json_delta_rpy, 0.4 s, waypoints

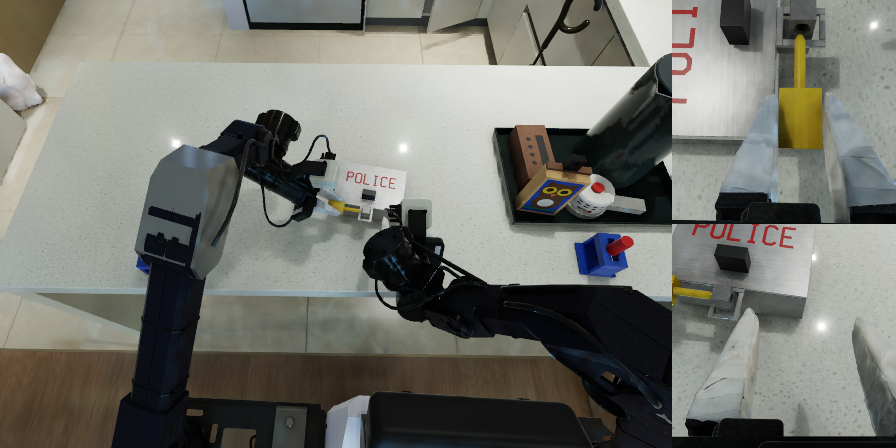R 356 -28 104, 85 0 -52, 1 -100 1, 49. L 410 91 62, -11 -76 -64, -99 14 0, 21. Camera 72 74 691, 43 2 -90, 4 -100 0

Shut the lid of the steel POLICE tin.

{"right": {"position": {"x": 0.0, "y": 0.2, "z": 0.1}, "rotation": {"roll": 0.0, "pitch": 0.1, "yaw": 0.0}, "grip": 0.51}, "left": {"position": {"x": -2.7, "y": -18.2, "z": 1.5}, "rotation": {"roll": -0.1, "pitch": -0.2, "yaw": -0.1}, "grip": 0.00}}
